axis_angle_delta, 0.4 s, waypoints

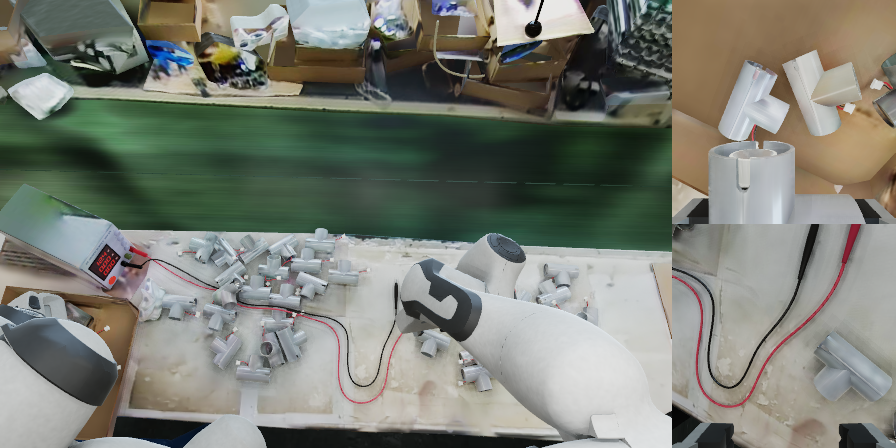R 302 -163 141, -25 28 -93, 25 -90 -35, 50. L 246 556 127, 10 -31 -94, 89 44 -5, 55. Camera 57 17 1114, 44 2 -90, 3 -100 -1

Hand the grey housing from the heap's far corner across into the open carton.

right position: -2.5 -11.0 -3.4; rotation: -0.98 -0.14 0.17 19.1; gripper: 5.2
left position: -2.7 10.7 -4.0; rotation: 0.93 0.33 0.16 18.4; gripper: 5.0
